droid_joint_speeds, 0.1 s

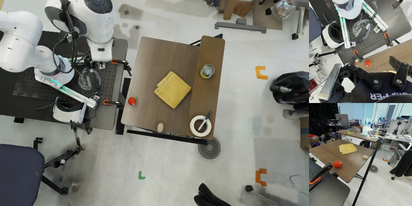R joints -5 -29 6 -145 0 100 27, 314 1 409, -27 -3 -96, 43 89 -15, 88. Camera 601 -310 1119, -4 22 -98, 99 16 0

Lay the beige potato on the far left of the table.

[-0.12, 0.29, -0.03, 0.02, -0.04, 0.36, 0.22, 0.00]
